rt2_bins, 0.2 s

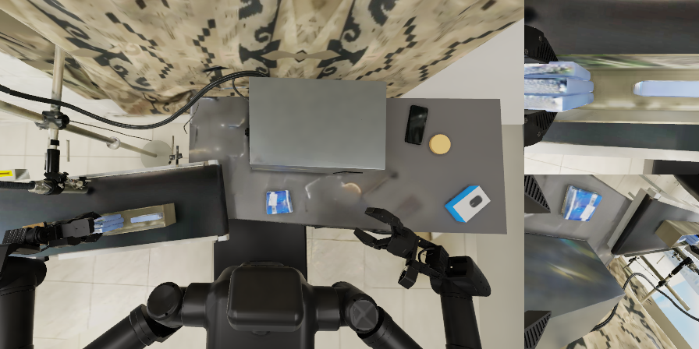R 197 -318 283, 45 81 -38, 69 -4 73, 107. L 164 597 195, 1 -1 -100, -99 -14 -1, 47. Camera 303 4 1089, 5 -1 -100, 0 -100 1

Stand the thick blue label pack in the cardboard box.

0 128 128 128 128 128 128 0 126 142 129 128 128 128 240
